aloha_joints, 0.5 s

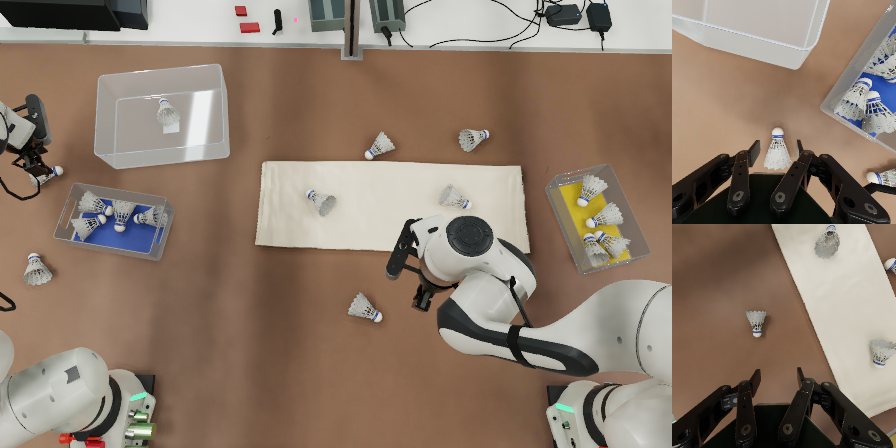R joints 25 -7 31 -147 7 144 -17, 253 -159 159, 2 7 -100, 92 -39 -1, 62. L joints 28 29 -5 -109 1 140 91, 578 785 82, 0 1 -100, -91 -40 -1, 62. Camera 11 14 1241, 33 2 -94, 2 -100 -1
[0.486, 0.514, -0.086, -1.908, 0.024, 2.445, 1.589, 0.70, 0.428, -0.118, 0.538, -2.564, 0.130, 2.521, -0.302, 0.70]

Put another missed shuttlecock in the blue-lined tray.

[0.490, 0.542, -0.089, -1.870, 0.023, 2.428, 1.592, 0.70, 0.568, 0.307, 0.547, -2.286, -0.286, 2.516, 0.275, 0.71]
